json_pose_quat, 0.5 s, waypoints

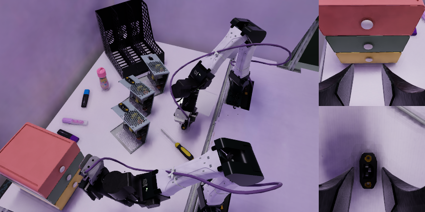R 184 4 32, -2 56 -83, 100 1 -1, 39. L 404 421 202, 98 -7 -18, -7 -100 0, 38. Camera 84 595 942, 21 -57 -80, -94 -35 0
{"right": {"position": [0.184, 0.004, 0.032], "rotation": [0.212, -0.673, -0.679, -0.203], "gripper": 0.039}, "left": {"position": [0.404, 0.421, 0.202], "rotation": [0.023, 0.768, -0.027, 0.640], "gripper": 0.038}}

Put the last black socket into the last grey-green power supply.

{"right": {"position": [0.185, 0.005, 0.032], "rotation": [0.212, -0.673, -0.679, -0.204], "gripper": 0.032}, "left": {"rotation": [0.024, 0.768, -0.027, 0.640]}}
